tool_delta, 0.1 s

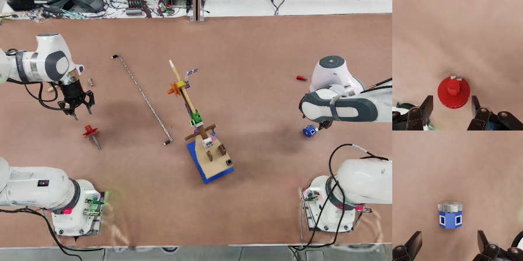R 497 938 376, 23 95 -21, 54 -30 -79, 77. L -501 930 412, -1 89 -46, 76 30 57, 55. Camera 1042, -1 94 34, 100 1 0

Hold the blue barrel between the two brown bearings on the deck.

R501496498500499500499 L498498498500500500499
